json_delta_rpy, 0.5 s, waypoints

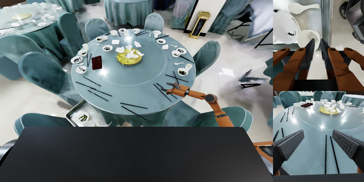R 521 -244 177, 62 62 -49, 71 -70 2, 71. L 166 439 -215, 11 12 -99, -66 -73 -16, 16. Base. Camera 58 -1 823, 54 -1 -84, 0 -100 1

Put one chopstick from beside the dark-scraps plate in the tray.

{"right": {"position": {"x": 0.1, "y": 0.0, "z": 0.2}, "grip": 1.00}, "left": {"position": {"x": -0.2, "y": -1.1, "z": 24.7}, "rotation": {"roll": 0.1, "pitch": -0.2, "yaw": -0.1}, "grip": 0.27}}
